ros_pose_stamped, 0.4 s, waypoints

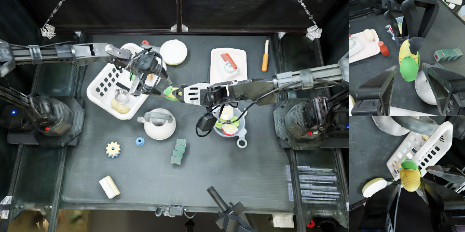R 53 -4 184, 26 68 -69, -32 73 60, 30. L 68 40 183, -27 -79 -54, -94 35 -3, 41. Camera -279 -2 925, 32 2 -95, 2 -100 -1
right_pose: {position: {x: 0.0527, y: -0.0040, z: 0.1837}, orientation: {x: -0.104, y: 0.913, z: 0.350, w: 0.182}}
right_gripper: {position: 0.0303}
left_pose: {position: {x: 0.0682, y: 0.0398, z: 0.1827}, orientation: {x: 0.497, y: -0.724, z: 0.284, w: 0.384}}
left_gripper: {position: 0.0412}

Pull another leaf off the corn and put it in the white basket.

right_pose: {position: {x: 0.0527, y: -0.0040, z: 0.1835}, orientation: {x: -0.104, y: 0.913, z: 0.350, w: 0.183}}
right_gripper: {position: 0.0000}
left_pose: {position: {x: 0.0658, y: 0.0310, z: 0.1765}, orientation: {x: 0.496, y: -0.725, z: 0.286, w: 0.384}}
left_gripper: {position: 0.0424}
